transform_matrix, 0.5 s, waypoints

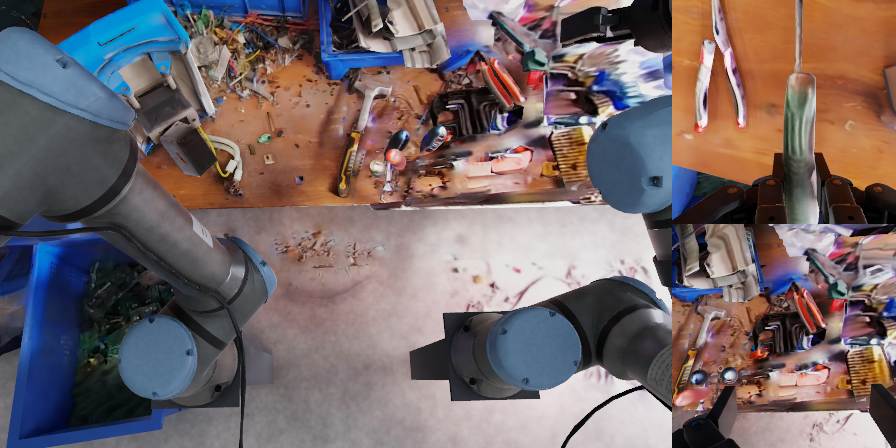R 368 -334 483, 48 2 -88, 0 -100 -2, 88. L 435 587 134, 0 0 -100, 29 -96 0, 21. Camera -37 10 985, 31 0 -95, -2 -100 -1
right matrix: 0.880 0.003 0.475 0.368 -0.006 -1.000 0.019 -0.334 0.475 -0.019 -0.880 0.483; gripper: 0.088
left matrix: 0.957 0.291 0.002 0.435 0.291 -0.957 0.003 0.587 0.002 -0.002 -1.000 0.134; gripper: 0.021

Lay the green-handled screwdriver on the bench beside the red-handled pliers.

left matrix: 0.956 0.294 0.000 0.442 0.294 -0.956 0.001 0.588 0.000 -0.001 -1.000 0.034; gripper: 0.000
